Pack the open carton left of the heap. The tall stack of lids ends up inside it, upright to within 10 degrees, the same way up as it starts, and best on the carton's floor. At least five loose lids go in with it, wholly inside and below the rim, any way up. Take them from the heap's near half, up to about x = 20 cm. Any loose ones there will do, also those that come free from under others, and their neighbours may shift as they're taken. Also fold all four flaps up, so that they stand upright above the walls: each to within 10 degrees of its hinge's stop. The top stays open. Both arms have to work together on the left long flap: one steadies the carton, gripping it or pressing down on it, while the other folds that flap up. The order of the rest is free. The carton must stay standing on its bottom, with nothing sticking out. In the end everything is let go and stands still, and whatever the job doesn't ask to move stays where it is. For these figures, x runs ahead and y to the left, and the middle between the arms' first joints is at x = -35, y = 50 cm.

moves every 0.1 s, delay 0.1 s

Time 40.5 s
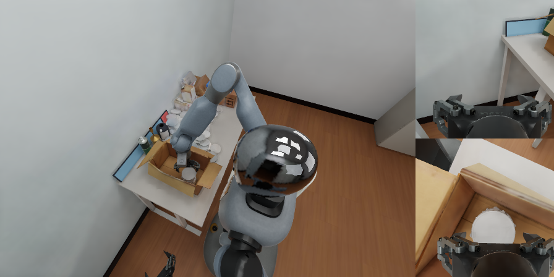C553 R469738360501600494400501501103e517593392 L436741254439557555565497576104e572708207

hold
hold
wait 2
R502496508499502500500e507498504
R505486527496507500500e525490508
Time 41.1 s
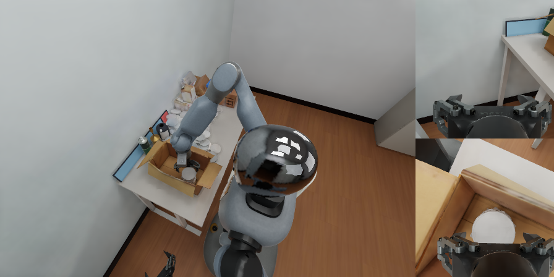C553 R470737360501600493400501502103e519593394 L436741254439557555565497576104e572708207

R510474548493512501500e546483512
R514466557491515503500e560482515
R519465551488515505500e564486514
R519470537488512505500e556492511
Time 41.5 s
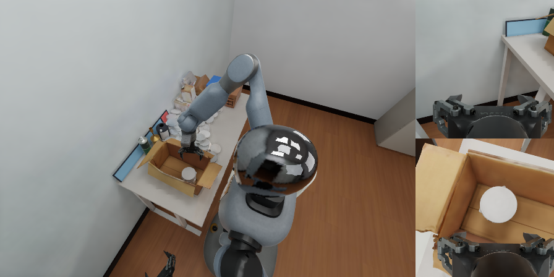C553 R475727377497598481402501517103e535588398 L436741254439557555565497576104e572708207

R513481523492508503500e536497507
R503492510497503502500e515499502
R499497503
hold
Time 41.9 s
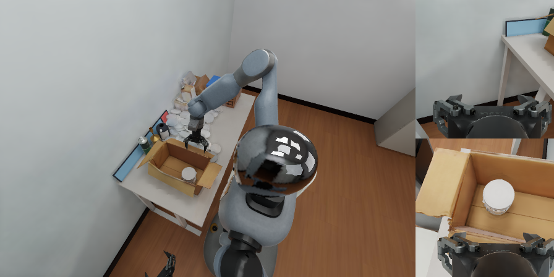C553 R480720385492596472403499526103e549586401 L436741254439557555565497576104e572708207

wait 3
R501504507500502501500e501501501
R506515522500506503500e504505506
R514529540499512504500e509511513
R527541553499517505500e512516518
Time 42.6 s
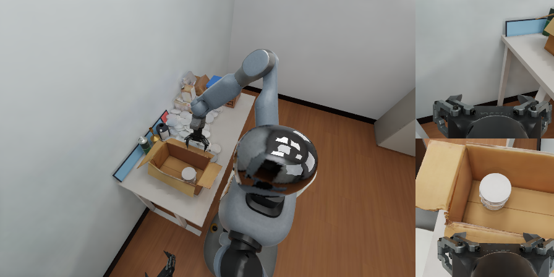C553 R481724391486595472405495532103e551588403 L436741254439557555565497576104e572708207

R541549559499519505500e514519520
R555552556499519504500e515521521
R563550549499519503500e514522519
R564543536499517501500e513520516
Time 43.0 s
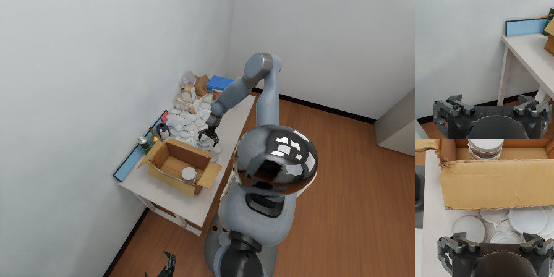C553 R498743414471593477418488555103e556595410 L436741254439557555565497576104e572708207

R555533525499514500500e511516512
R535520513500508500500e507510507
R516508505500503500500e502504503
R503501500
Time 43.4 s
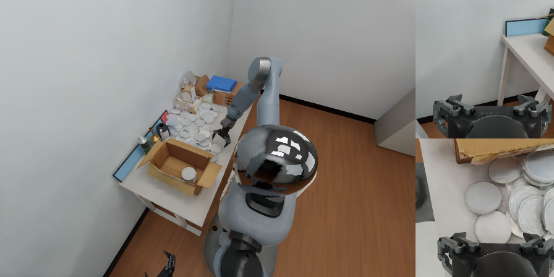C553 R516755423467592482428488568103e560601415 L436741254439557555565497576104e572708207

hold
hold
hold
R498506500
R496512499
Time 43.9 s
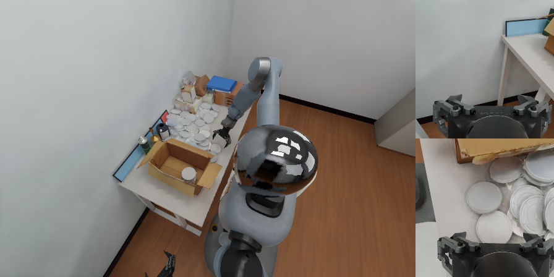C553 R516755422466592481428488568103e560601415 L436741254439557555565497576104e572708207

R494514498
R496510498
R496510498
R495512498
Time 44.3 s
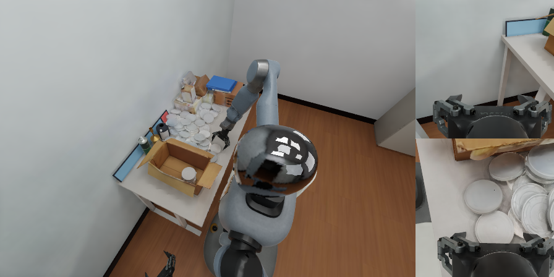C553 R515760422466592481428488568103e560605418 L436741254439557555565497576104e572708207

R495512497
R497508498
R497507498
R496509499
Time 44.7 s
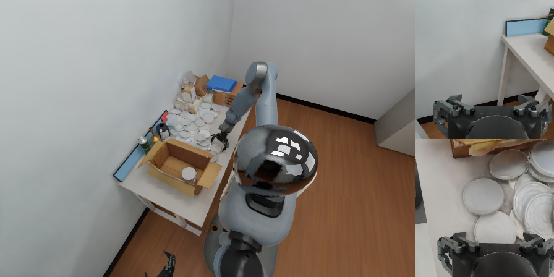C553 R513764421466592481428488568103e560609420 L436741254439557555565497576104e572708207

R496508498
R498504499500500500460
R499501500500500500460
R499501501501500500469
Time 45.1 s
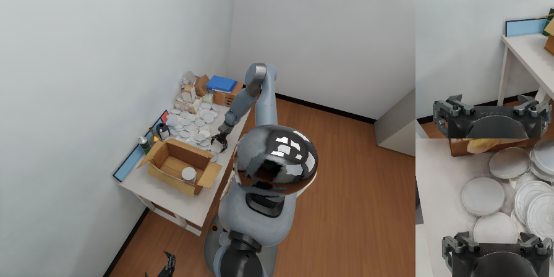C553 R512766420467592481428488568087e560611421 L436741254439557555565497576104e572708207

R499501500500500500483
R500501500500500500483
R500500500500500500483
R500495501
R501489502
